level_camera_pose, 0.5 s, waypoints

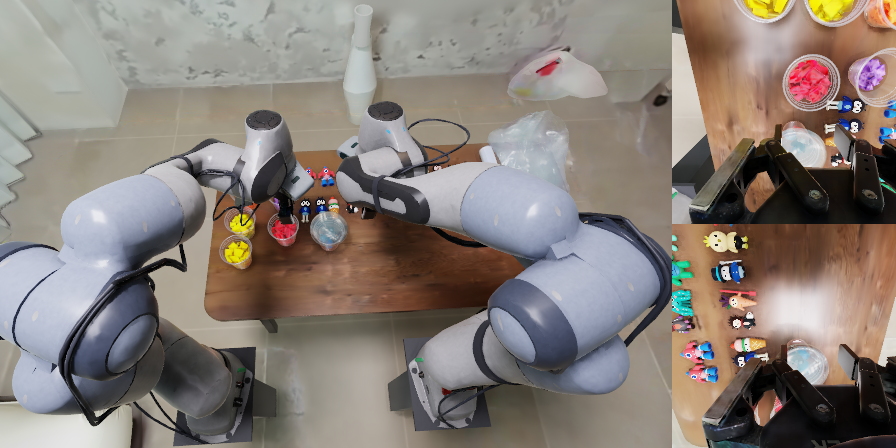R 80 884 511, -5 100 -5, 6 -5 -100, 60. L -120 894 501, 4 100 -3, -4 4 100, 61. Camera 1090, 0 89 46, 100 0 0
R520721378495600495506495400060 L470723375504600497496504600061

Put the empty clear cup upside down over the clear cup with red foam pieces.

R520722378496600495506496400060 L470723375504600497495503600060
